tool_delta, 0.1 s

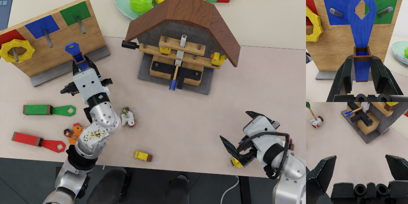R 196 677 106, -50 60 63, 74 -8 66, 82. L -176 668 264, -43 9 90, 90 2 43, 25. Camera 820, 0 97 24, 100 0 0

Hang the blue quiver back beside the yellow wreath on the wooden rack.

R500500500500500500501 L502479497498498500475
